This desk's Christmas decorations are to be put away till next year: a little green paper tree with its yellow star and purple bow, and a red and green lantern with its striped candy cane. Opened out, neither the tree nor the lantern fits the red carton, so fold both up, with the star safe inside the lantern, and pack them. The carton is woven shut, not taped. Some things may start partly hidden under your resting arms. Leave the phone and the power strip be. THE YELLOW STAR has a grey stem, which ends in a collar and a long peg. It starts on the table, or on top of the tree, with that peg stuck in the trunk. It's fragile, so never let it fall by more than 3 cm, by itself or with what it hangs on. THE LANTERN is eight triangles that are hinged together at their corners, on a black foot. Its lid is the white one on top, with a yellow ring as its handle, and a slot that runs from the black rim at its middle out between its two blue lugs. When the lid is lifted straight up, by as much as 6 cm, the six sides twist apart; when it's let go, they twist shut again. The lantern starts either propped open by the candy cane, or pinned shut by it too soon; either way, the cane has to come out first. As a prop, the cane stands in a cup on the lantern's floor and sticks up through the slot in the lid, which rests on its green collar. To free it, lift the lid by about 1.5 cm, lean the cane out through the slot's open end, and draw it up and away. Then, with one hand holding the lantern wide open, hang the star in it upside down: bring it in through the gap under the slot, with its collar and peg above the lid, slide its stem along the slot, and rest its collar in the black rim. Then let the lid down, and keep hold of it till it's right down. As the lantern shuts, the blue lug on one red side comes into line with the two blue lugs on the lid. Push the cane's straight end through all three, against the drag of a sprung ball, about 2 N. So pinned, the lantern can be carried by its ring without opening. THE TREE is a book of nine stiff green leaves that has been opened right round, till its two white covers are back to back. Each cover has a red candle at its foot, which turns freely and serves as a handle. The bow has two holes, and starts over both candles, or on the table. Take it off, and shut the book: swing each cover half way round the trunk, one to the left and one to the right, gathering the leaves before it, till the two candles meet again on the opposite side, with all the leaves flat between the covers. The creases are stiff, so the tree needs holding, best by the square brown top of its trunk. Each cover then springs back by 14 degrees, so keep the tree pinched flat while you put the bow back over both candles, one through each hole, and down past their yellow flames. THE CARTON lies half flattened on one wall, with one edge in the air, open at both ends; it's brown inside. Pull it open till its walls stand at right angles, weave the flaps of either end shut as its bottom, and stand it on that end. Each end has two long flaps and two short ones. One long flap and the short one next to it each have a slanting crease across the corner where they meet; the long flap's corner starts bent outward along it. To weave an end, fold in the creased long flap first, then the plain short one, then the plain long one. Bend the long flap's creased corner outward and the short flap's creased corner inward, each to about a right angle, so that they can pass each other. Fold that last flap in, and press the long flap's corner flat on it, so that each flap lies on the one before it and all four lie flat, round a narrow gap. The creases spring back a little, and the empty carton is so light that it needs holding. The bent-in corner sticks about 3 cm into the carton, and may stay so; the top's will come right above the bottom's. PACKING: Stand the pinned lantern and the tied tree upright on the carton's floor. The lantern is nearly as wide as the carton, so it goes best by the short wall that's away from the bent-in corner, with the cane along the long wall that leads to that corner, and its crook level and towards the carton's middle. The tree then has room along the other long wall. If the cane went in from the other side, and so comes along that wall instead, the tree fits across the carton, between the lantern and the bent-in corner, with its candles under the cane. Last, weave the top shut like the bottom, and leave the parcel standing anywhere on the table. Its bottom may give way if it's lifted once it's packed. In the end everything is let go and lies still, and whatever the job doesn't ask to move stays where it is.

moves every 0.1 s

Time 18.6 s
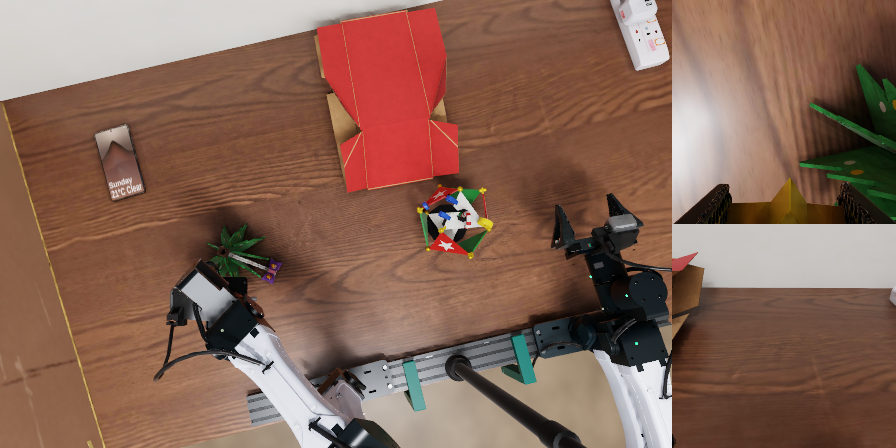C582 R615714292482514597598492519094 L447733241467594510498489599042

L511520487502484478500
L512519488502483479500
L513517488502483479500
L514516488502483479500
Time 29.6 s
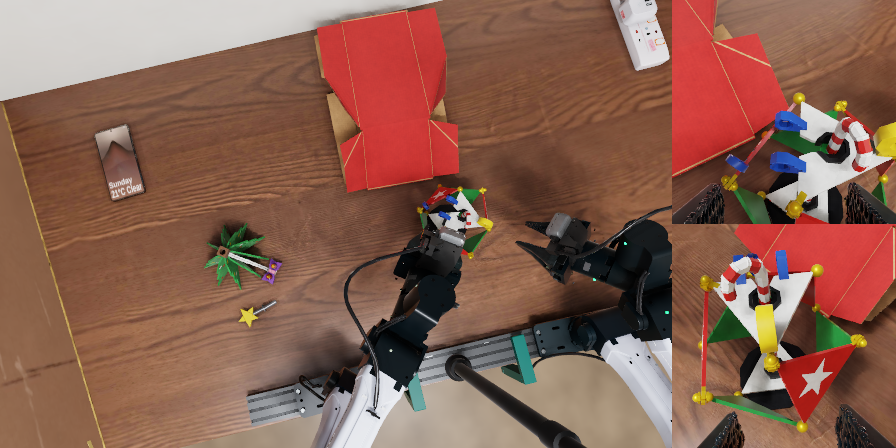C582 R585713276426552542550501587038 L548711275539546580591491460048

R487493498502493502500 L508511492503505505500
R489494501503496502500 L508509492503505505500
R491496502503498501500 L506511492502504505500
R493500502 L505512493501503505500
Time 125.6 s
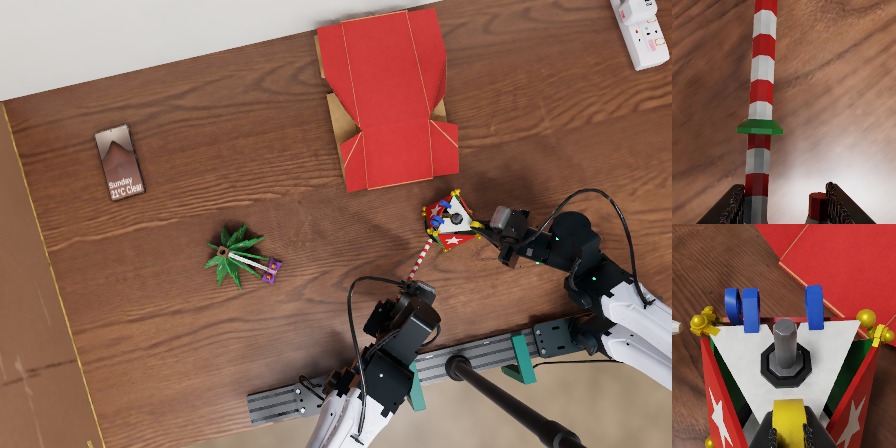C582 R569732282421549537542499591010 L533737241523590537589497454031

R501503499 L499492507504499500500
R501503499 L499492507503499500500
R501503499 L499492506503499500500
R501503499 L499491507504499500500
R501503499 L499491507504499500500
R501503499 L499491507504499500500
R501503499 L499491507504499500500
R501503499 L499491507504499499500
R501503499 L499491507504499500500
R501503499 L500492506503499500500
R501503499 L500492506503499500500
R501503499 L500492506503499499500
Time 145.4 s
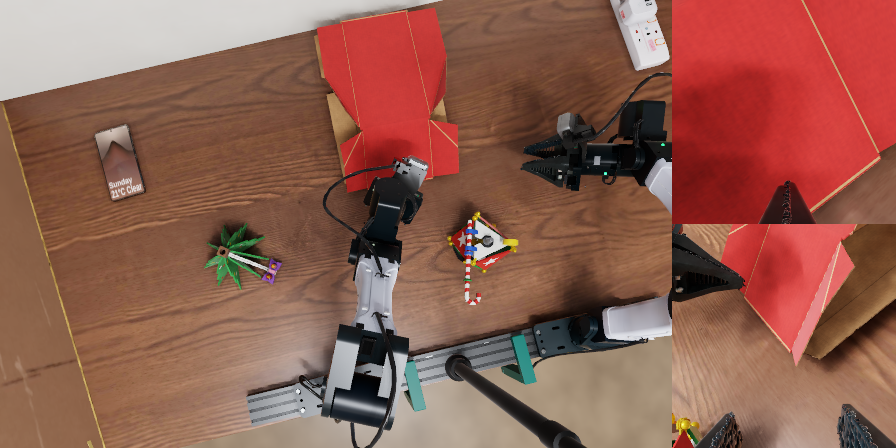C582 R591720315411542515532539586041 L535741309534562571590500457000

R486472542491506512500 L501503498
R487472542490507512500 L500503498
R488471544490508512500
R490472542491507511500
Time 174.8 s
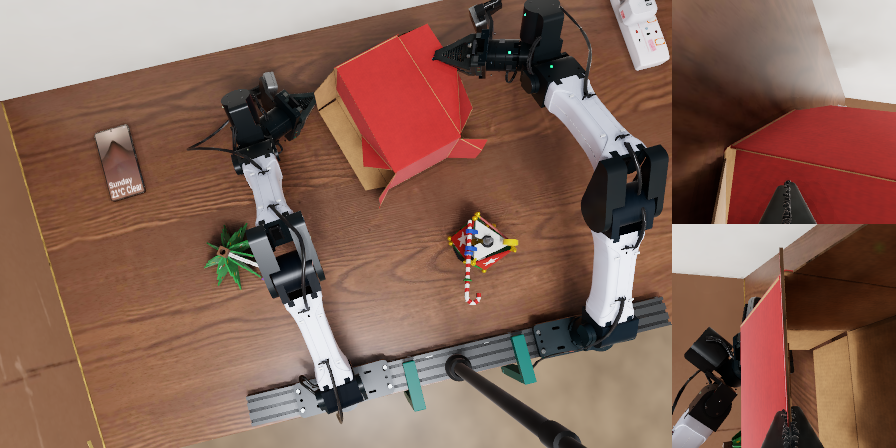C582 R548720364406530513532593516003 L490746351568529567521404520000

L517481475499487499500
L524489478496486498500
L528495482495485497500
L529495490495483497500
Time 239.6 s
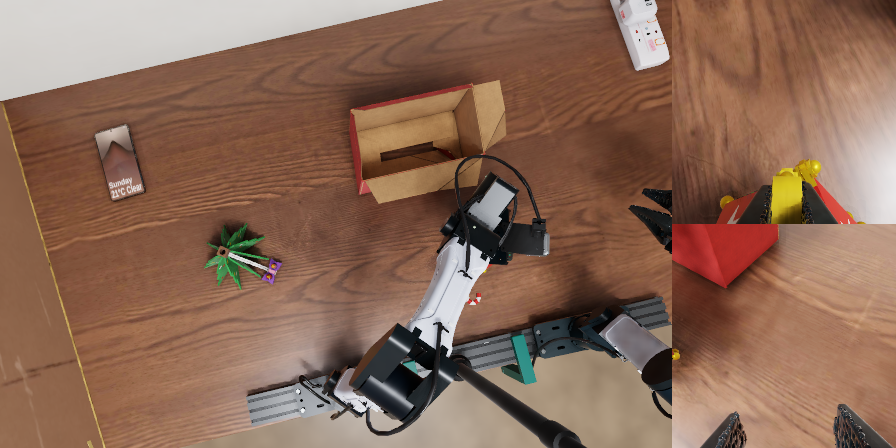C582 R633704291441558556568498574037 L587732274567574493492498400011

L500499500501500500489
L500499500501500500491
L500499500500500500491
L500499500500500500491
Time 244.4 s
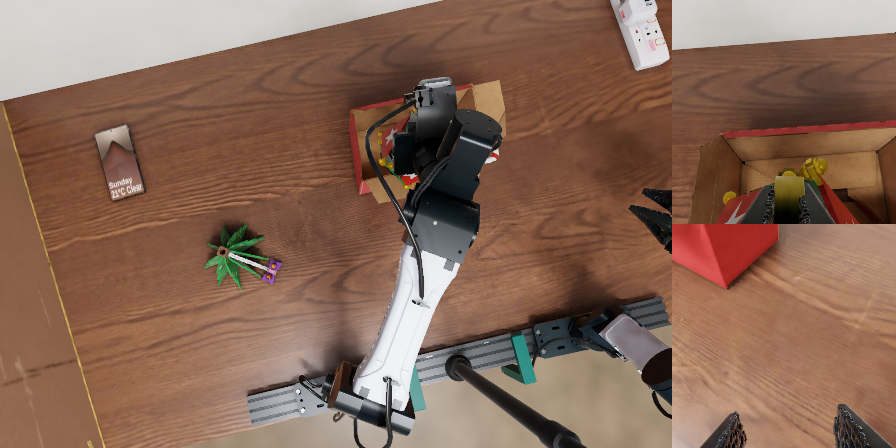C582 R633704291441558556568498574037 L530678316491564576599498513010

L489481513507499501491
L490481511507499501491
L490479511507499501491
L491481510507498501491
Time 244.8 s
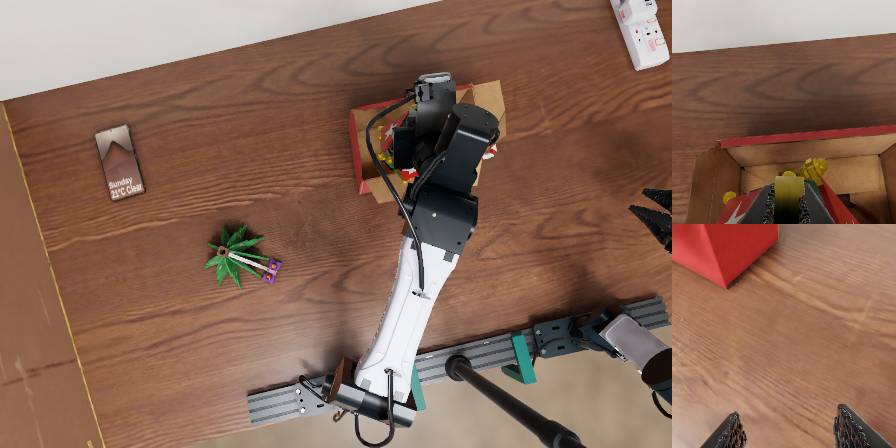C582 R633704291441558556568498574037 L530680318491564576599499512010

L491484511506498501491
L491483511506498501491
L490483510506498501491
L490480509507498501491
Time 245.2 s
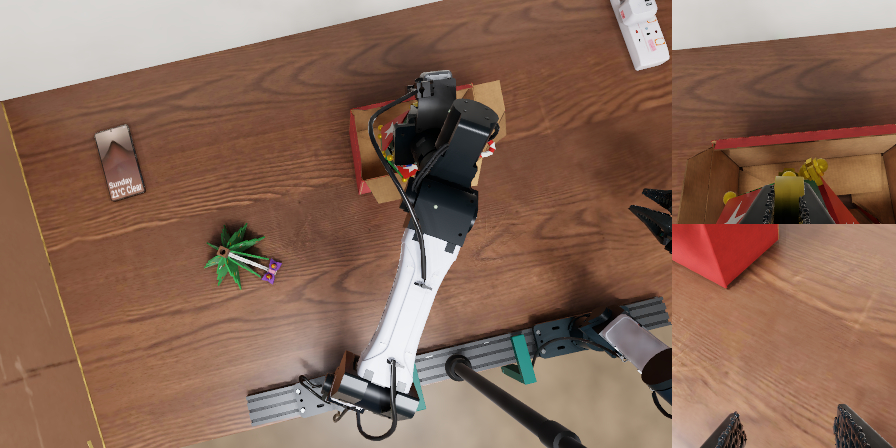C582 R633704291441558556568498574037 L531682320491565575599500512010

L489477507508498501491
L489477506507498501491
L488478504506498501491
L488478504506498501491
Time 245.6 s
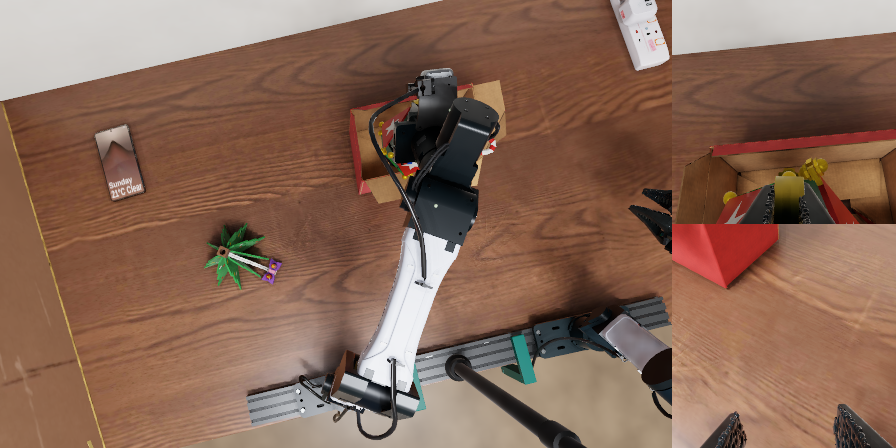C582 R633704291441558556568498574037 L531682321491564576599500511010

L488479504506498501491
L488478504506498500491
L488479504506498500491
L489478504506498500491
L489478504506498501491
L489478504506498501491
L489478504506498501491
L489478504506497500491
L489478504506497500491
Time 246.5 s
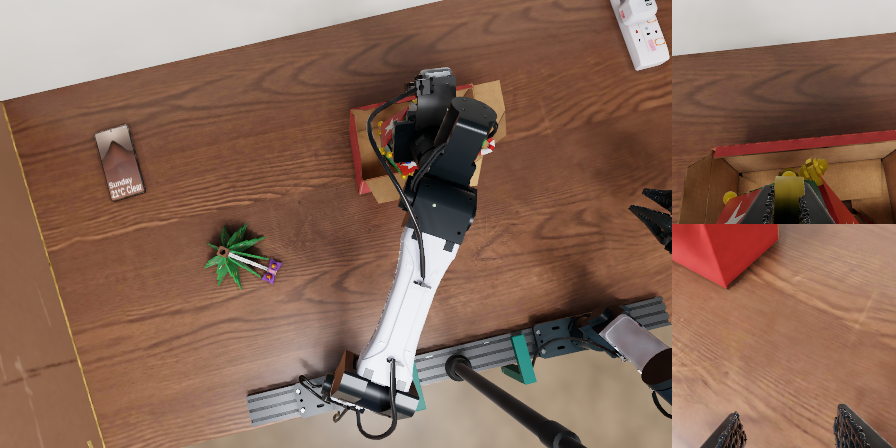C582 R633704291441558556568498574037 L531681321491564576599500511010

L490479503506498500491
L491480503506498500491
L492481503506498501491
L492481503506498501491
L492481502505498500491
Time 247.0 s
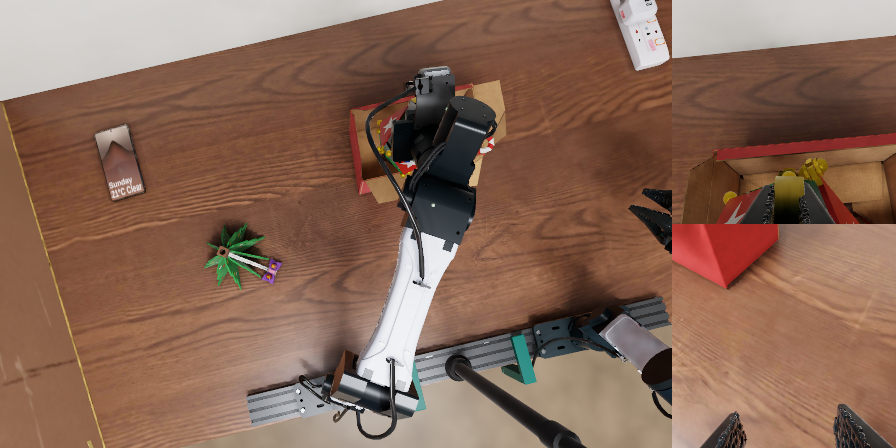C582 R633704291441558556568498574037 L530681321491564577599500511010

L492481502505498500491
L492481502505498500491
L492481502505498500491
L492481502505498500491
L492481502505498500491
L492481502505498500491
L493484502505498501491
L495489500503499501491
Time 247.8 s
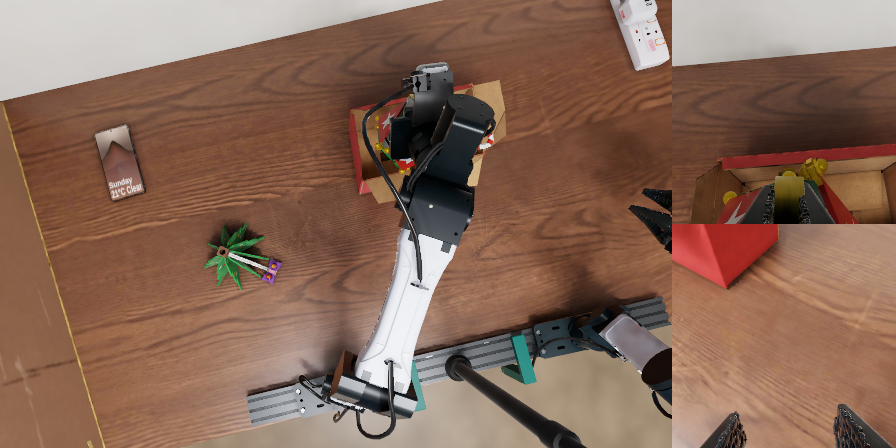C582 R633704291441558556568498574037 L529678322491562578599499512010

L496492500
L497492500
L497492500
L497494499
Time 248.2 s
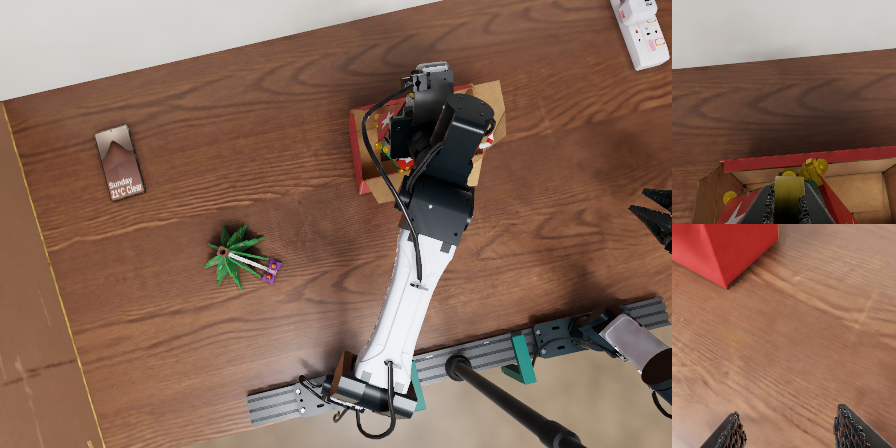C582 R633704291441558556568498574037 L529678322491561578599500512010

L497494499
L497495499
L501494492509498502491
L505493484516498503491
L502504478514497504491
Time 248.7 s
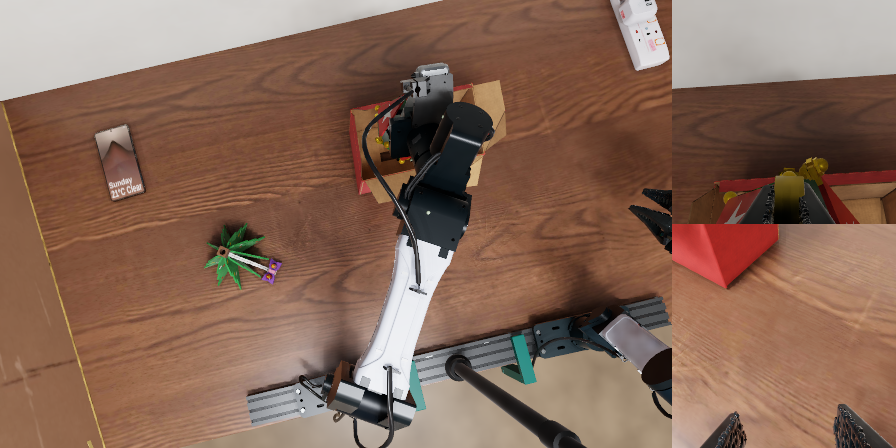C582 R633704291441558556568498574037 L529678323489552585599498514010

L501511476511498505491
L491515487508497504491
L483521493504495504491
L489529498500497504491
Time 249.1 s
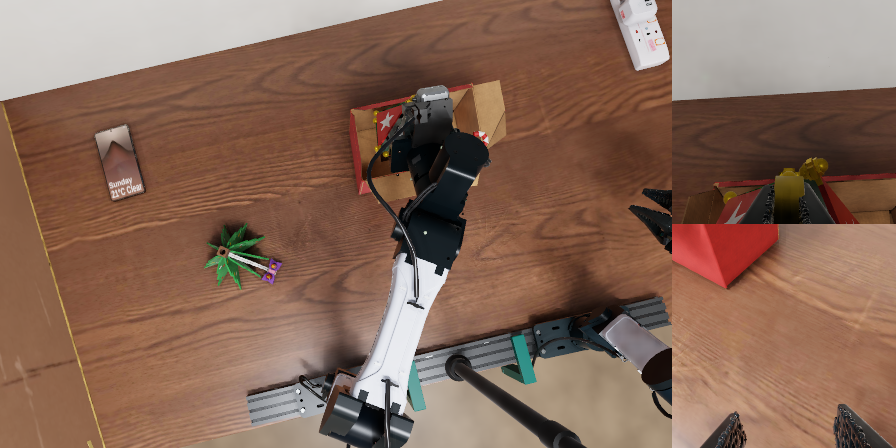C582 R633704291441558556568498574037 L529682321487544589599499515010

L495534502498500502491
L497525501
L497527500497500501491
L499531500497501501491
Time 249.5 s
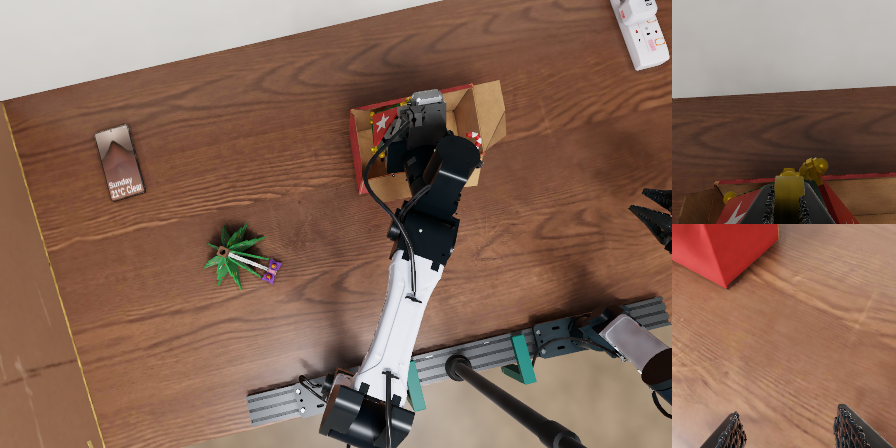C582 R633704291441558556568498574037 L528688322486543589599500515010

L499537500497501501491
L499541500496501502491
L499541500494501501491
L499540501494501501491
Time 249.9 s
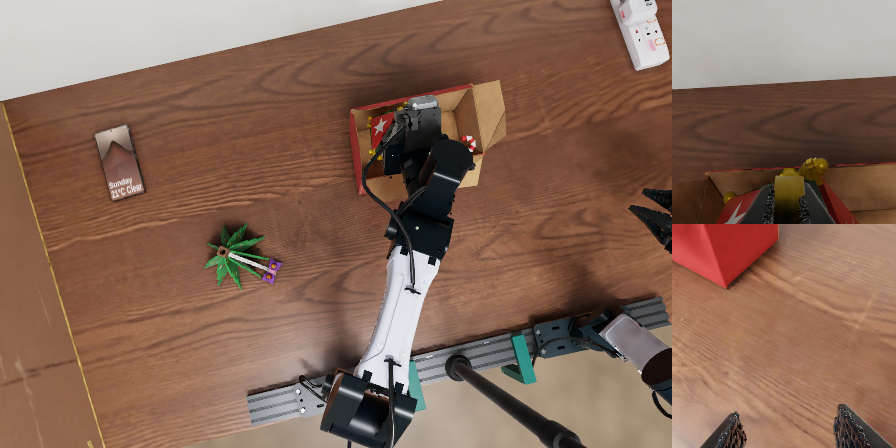C582 R633704291441558556568498574037 L528695323486544589599501515010

L498531506492501499491
L498523510490501498491
L498522511488501497491
L500513515491501495491
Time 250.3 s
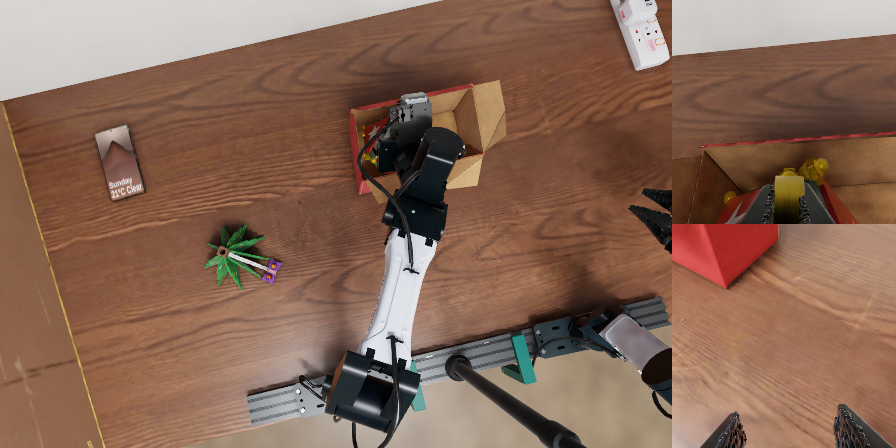C582 R633704291441558556568498574037 L526705325485554583599504515010

L500511515493501494491
L500514514492500494491
L500519512491500494491
L501521511491500494491
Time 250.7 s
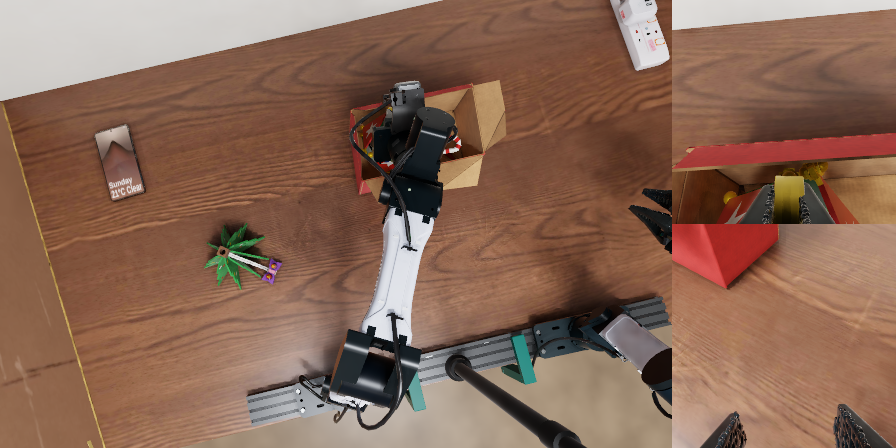C582 R633704291441558556568498574037 L525711329487564576599502515010

L501521510492500494491
L501521509493500494491
L501521508493500495491
L501521506493500495491
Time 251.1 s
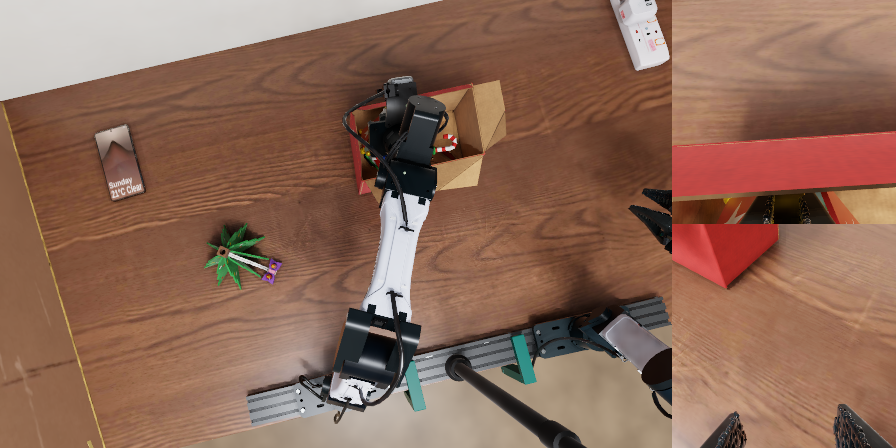C582 R633704291441558556568498574037 L524718332489571570599501515010

L501523502495500496491
L502524499497500497491
L502522497498500498491
L501526494497500498491
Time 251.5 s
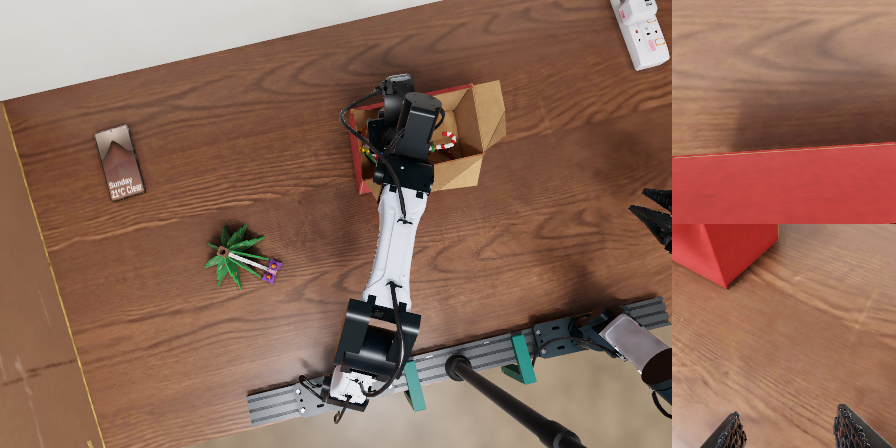C582 R633704291441558556568498574037 L524721334491571570599499514010

L500532492495500499491
L500528492495500499491
L500526493495500499491
L500525493496500499491
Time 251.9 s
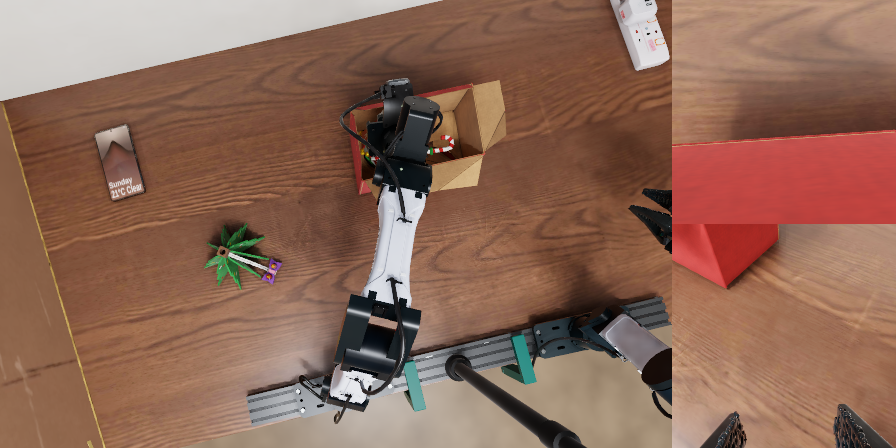C582 R633704291441558556568498574037 L524724333491572569599499514010

L500526493496499498491
L500528492495499499491
L499529492495499499491
L499528493496500499491
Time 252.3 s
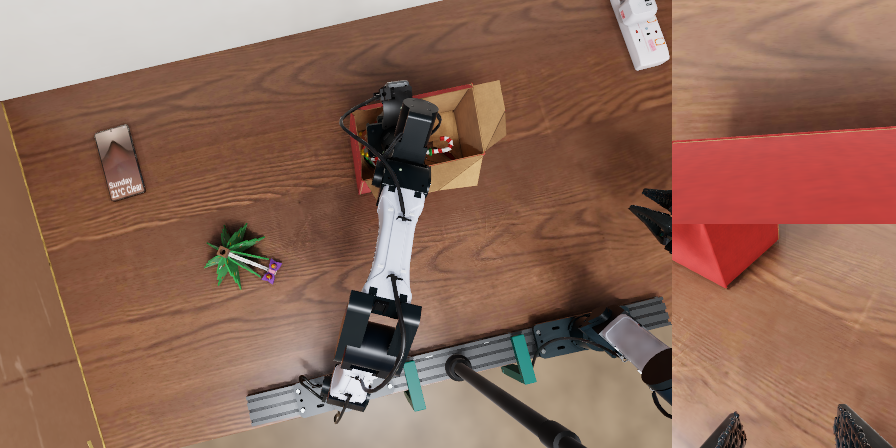C582 R633704291441558556568498574037 L524727334491572569599499514010

L499525492496500499491
L499522492496500499491
L499519492496499499491
L500518492496499499491
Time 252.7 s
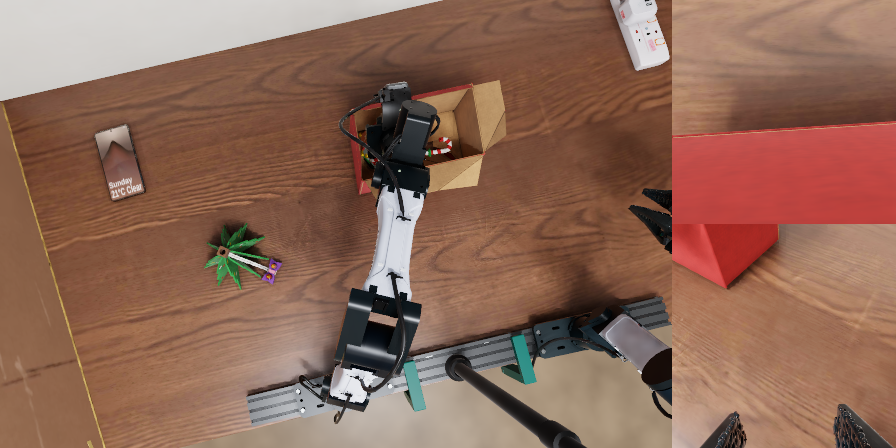C582 R633704291441558556568498574037 L524728334491572569599499514010

L500518492496499499491
L500518492496500499491
L500518492496500499491
L500518492496500499491
L500518492496499499491
L500518492496499499491
L500518493496499499491
L500518493496500499491
L500517493496500499491
L500517492496500499491
L500517492496499499491
L500517493496499499491
L500517493496499499491
L500517493496500499491
L500517493496500499491
L500517493496500499491
L500517493496499499491
L500516493496499499491
L500515493496500499491
L500513493497500499491
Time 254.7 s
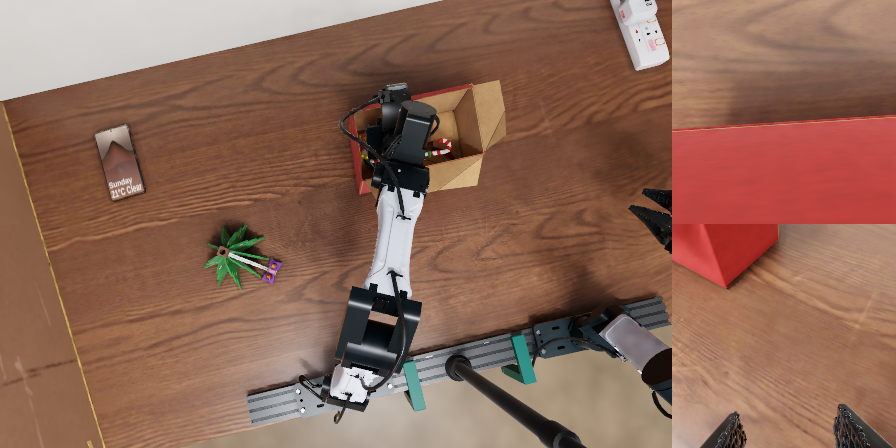C582 R633704291441558556568498574037 L524729333491572569599499514010

L500513493497500499491
L500513493497499499491
L499513493497499499491
L499513493497500499491
L500513493497500499517
L500512493497500499517
L499512493497499499513
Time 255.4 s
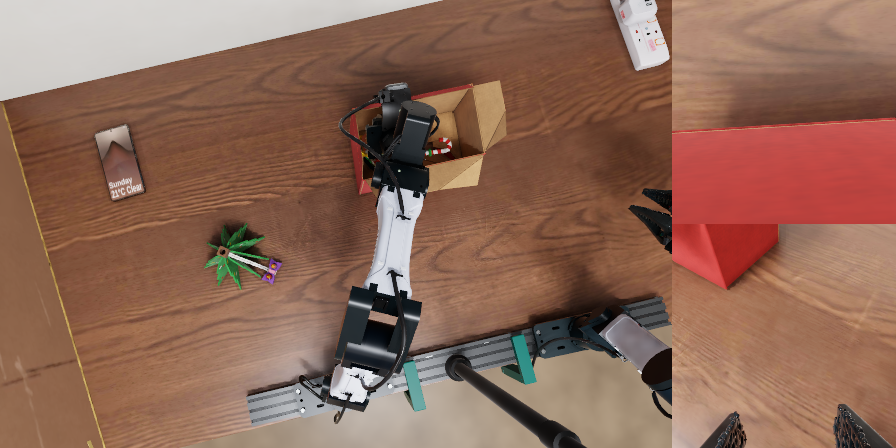C582 R633704291441558556568498574037 L524729334491572569599498514025

L499513492496499499500
L499513492496499499500
L499513492496500499500
L499513492496500500500
L499513492496500500500
L505493485497500500500
L512473478499501501500
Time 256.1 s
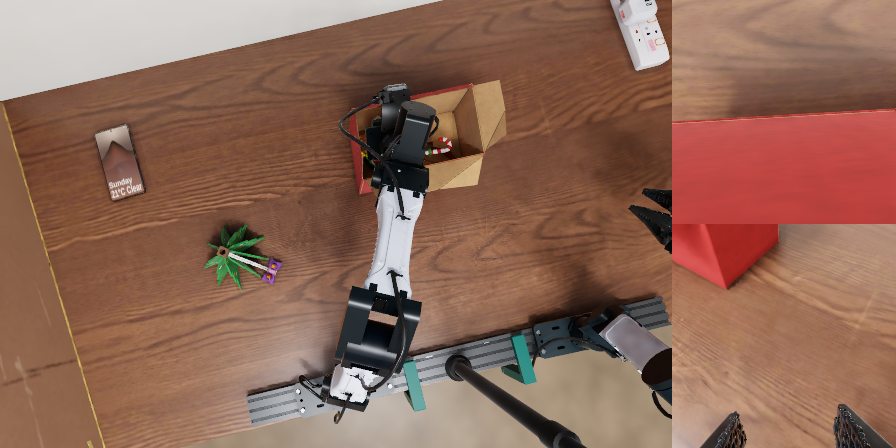C582 R633704291441558556568498574037 L524730333491572568599499514025

L512461476
L512449479504500500500
L510446477504500500500
L509446474503499500500
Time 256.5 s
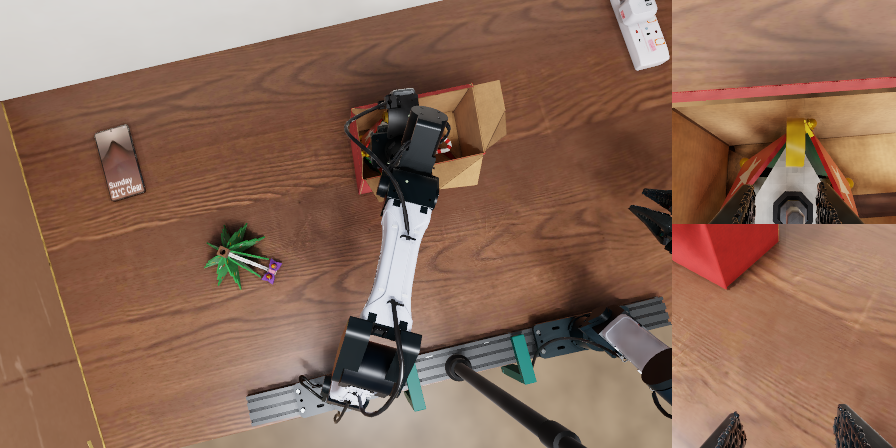C582 R633704291441558556568498574037 L525718325491574566599500514025

L509442469503499499500
L510436466504499499500
L500449464502500498500
L489466463499500498500
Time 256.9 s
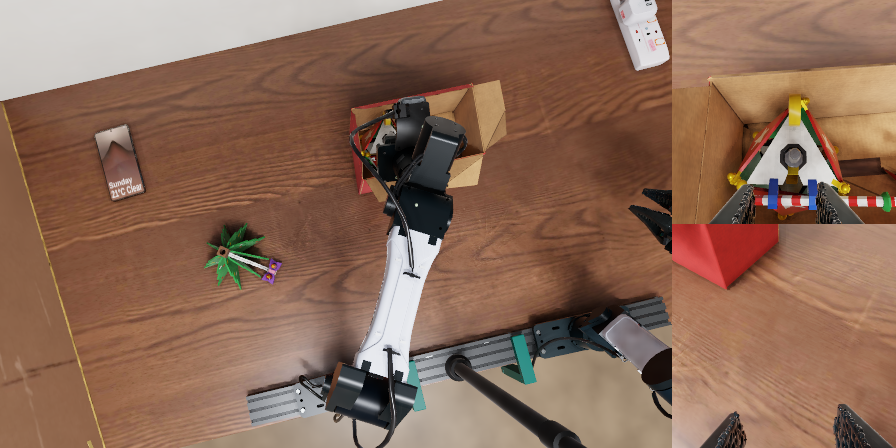C582 R633704291441558556568498574037 L527703316491574567599500513025

L486484469497500499500
L481496469495503499500
L475505466493505500500
L474510463492507501500
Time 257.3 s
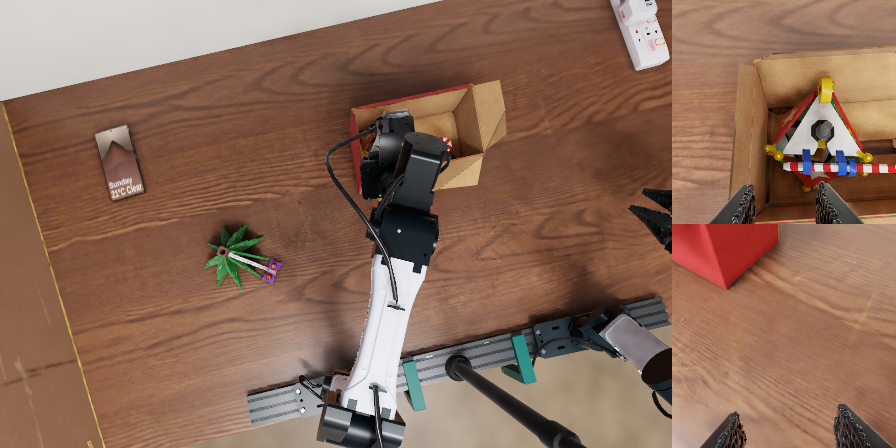C582 R633704291441558556568498574037 L519696307491575566599499514025

L475510462492509501500
L476512461491510500500
L476513462491511500500
L477513462492512500500
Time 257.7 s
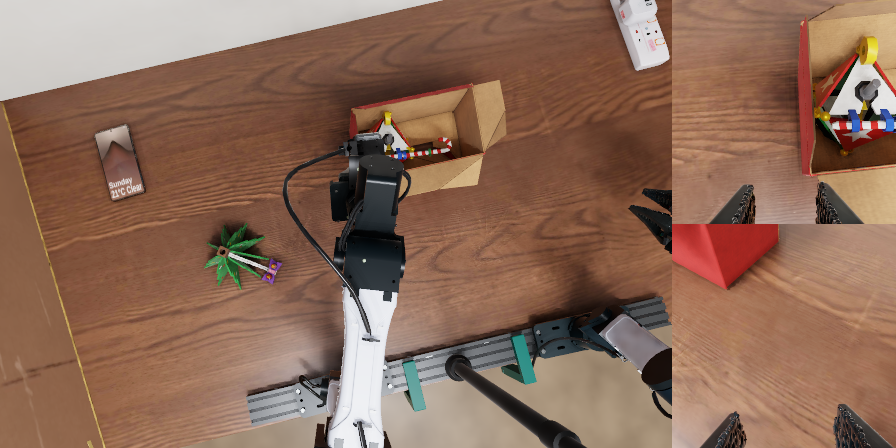C582 R633704291441558556568498574037 L508696297494578563600500509025

L477514462492512500500
L479514462492512500500
L478516465492513500500
L478517466492514500500
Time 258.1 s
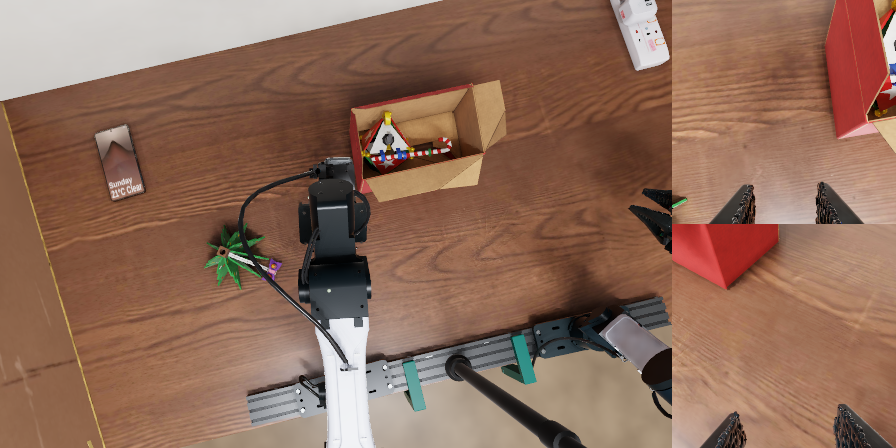C582 R633704291441558556568498574037 L498696288496580560600502504025

L480518468492514499500
L478517474492515499500
L476516479492516499500
L477515484493516499500
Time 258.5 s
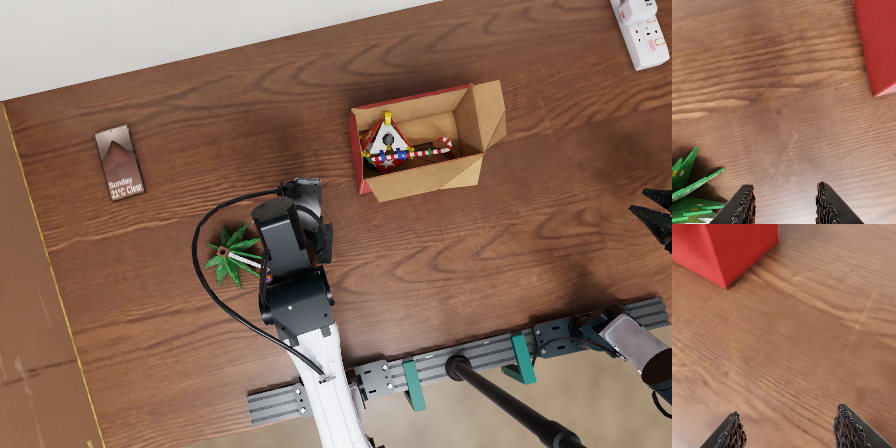C582 R633704291441558556568498574037 L484700278500585553600503497025

L477517488494516499507
L475516489495516499507
L474516488495516499500
L473516489495516499500
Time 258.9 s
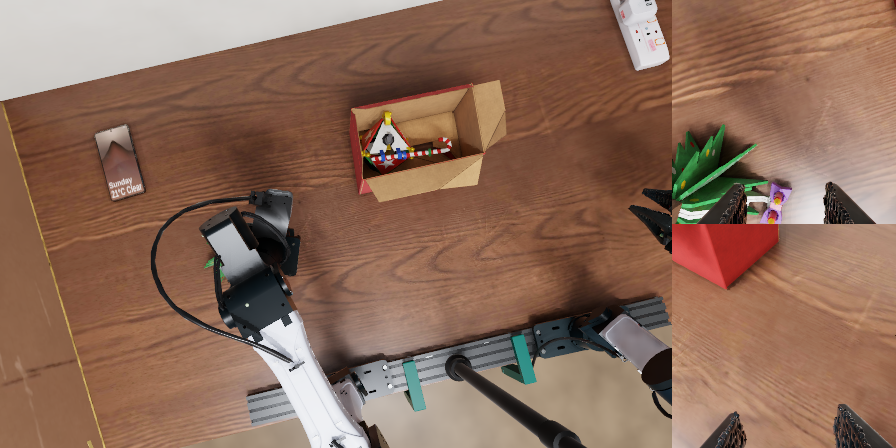C582 R633704291441558556568498574037 L472705273504588546599502488031

L473516489495517499500
L472516489495516498500
L472516490496516498508
L471516490496516499508
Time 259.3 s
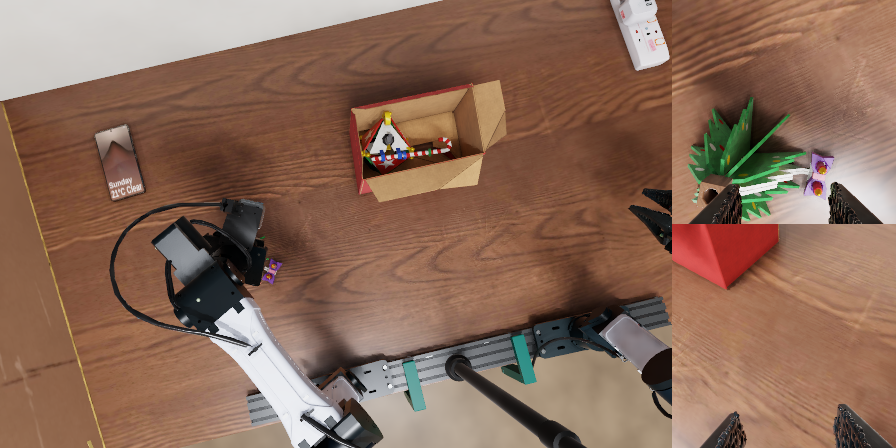C582 R633704291441558556568498574037 L460710269508592539597501478037

L473515490497515499500
L484511494498512498500
L488510496499511498500
L490509497499509498500
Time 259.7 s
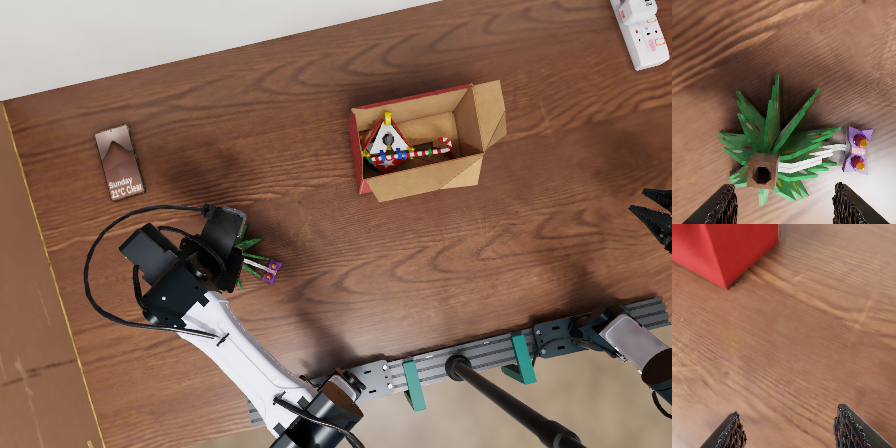C582 R633704291441558556568498574037 L451713266509593536595503469038

L490511496499508497500
L492511496498507496500
L495509497498506496500
L496508498499505497500
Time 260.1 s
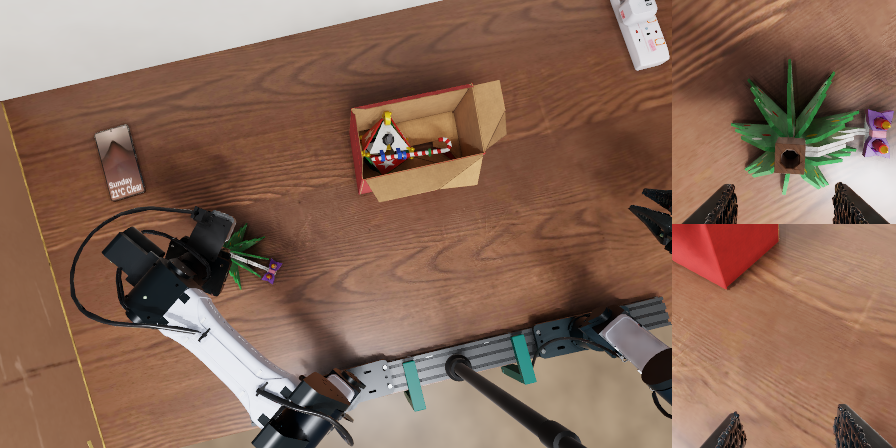C582 R633704291441558556568498574037 L446715265511594534593502464038

L498507498499504497500
L498508498499504496500
L498508498499504496500
L498509497498503496500
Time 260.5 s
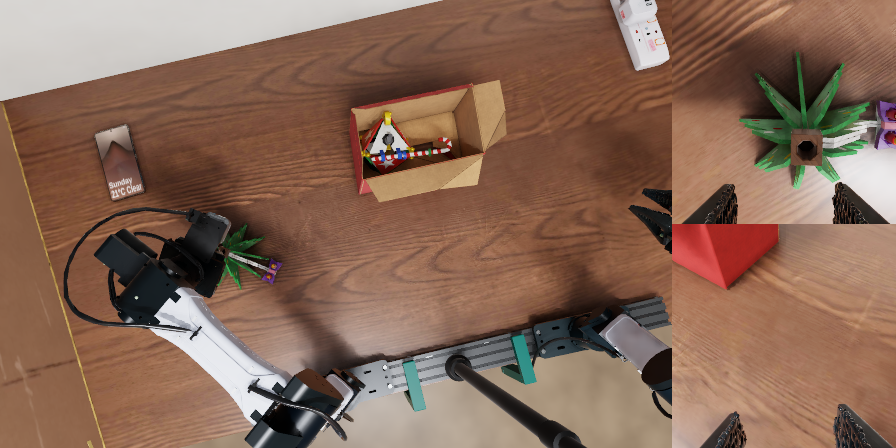C582 R633704291441558556568498574037 L443716264511594533592503462038

L501507498499503496500
L503506499499502496500
L504505499499502496500
L505505499499501496500
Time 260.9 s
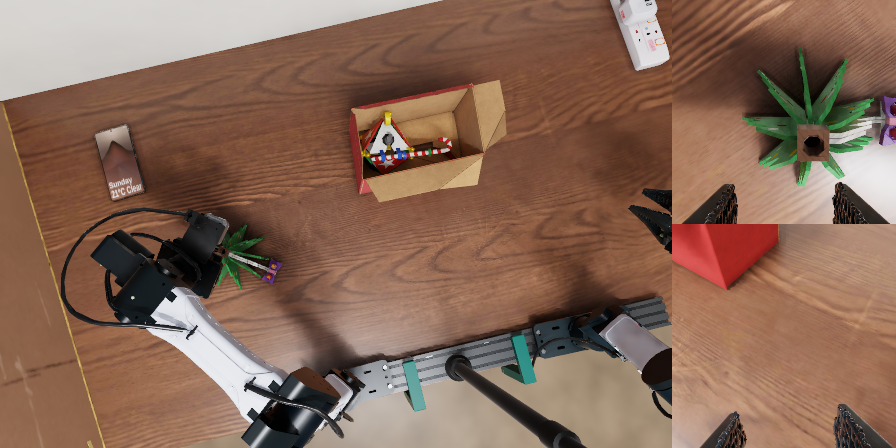C582 R633704291441558556568498574037 L442716264511594533592503461038

L505505499499501496500
L505505499499501496500
L505505499499501496500
L505505499499501496500
L505505499499501496500
L505505499499501496500
L505504500499500496500
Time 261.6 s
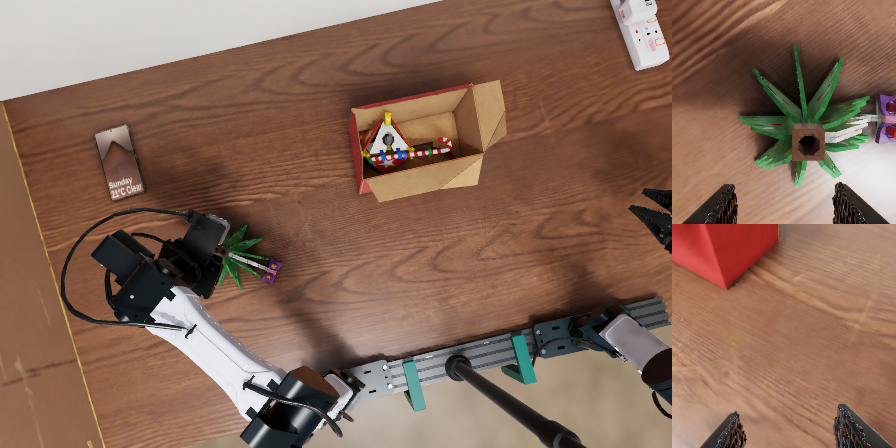C582 R633704291441558556568498574037 L443717264513594531592501460038

L504503501
L503501501
L502500501
L502500501
L502500501
L502500502
L503500502
L502500502
L502500501
L502500501
L502500501
L502499501
L502500501
L502500501
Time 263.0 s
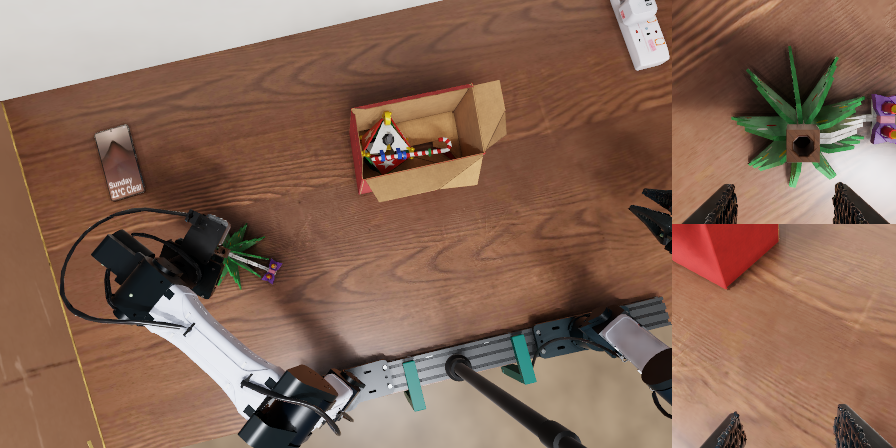C582 R633704291441558556568498574037 L443718264514594531592499460038

L502500501
hold
L508511502501501500500
L514520503
L519524502
L518519500
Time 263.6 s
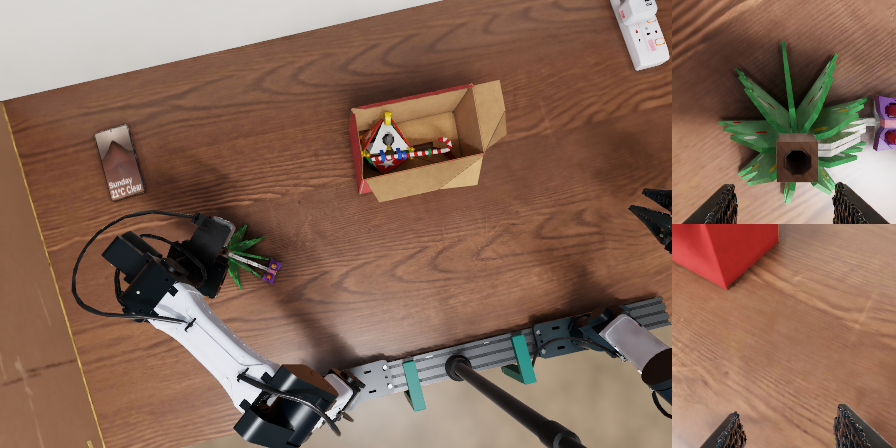C582 R633704291441558556568498574037 L444725264515594530592498460038

L514513501
L512511500501499500500
L511509501
L509507502
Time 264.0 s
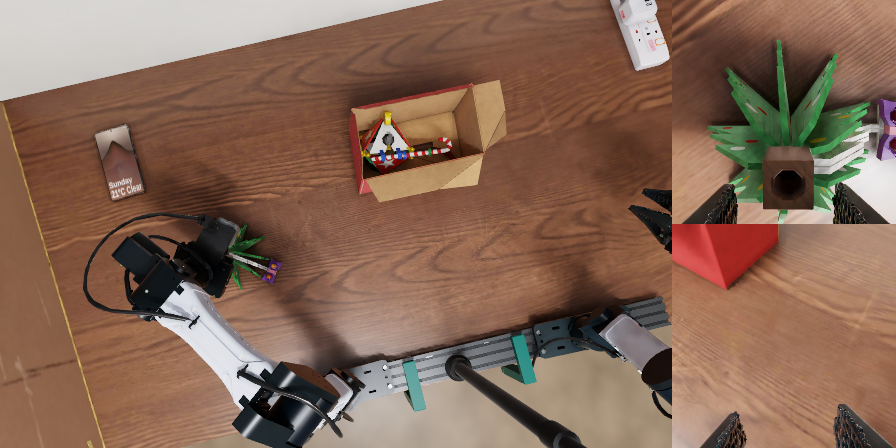C582 R633704291441558556568498574037 L445730264515594531592498460038

L508506503
L509508503500499499500
L509507502
L509508503
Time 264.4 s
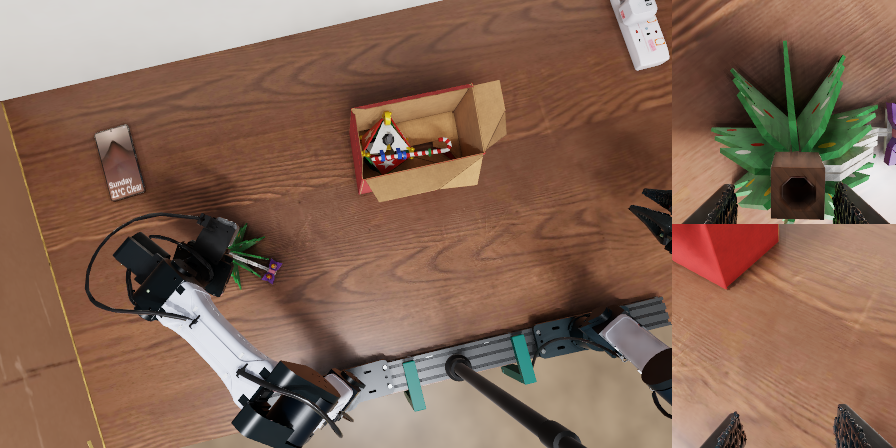C582 R633704291441558556568498574037 L445730264514594531592499461038

L507509504500499499500
L508509503
L510508501
L511508501
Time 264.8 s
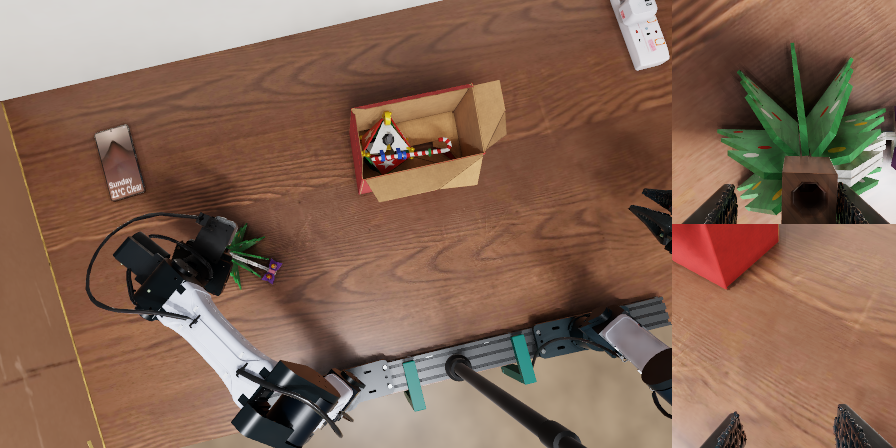C582 R633704291441558556568498574037 L444731265513594532593500462038

L510507501
L510507501
L510507501
L510507501
L510507501
L508505501
L504501501
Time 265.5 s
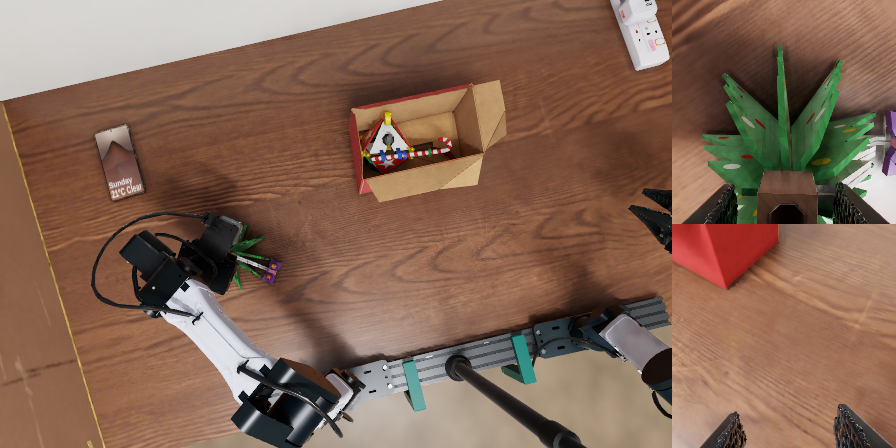C582 R633704291441558556568498574037 L446733265515594531592498462038

L502500501
hold
hold
hold
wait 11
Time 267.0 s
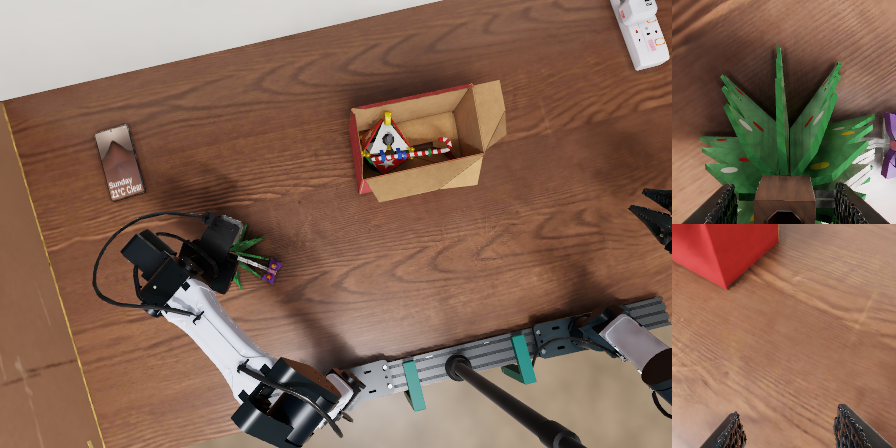C582 R633704291441558556568498574037 L446733265515594531593498462038

L501499500500500500462
L501498500500500500462
L500501499499500500476
L498502497499500500484
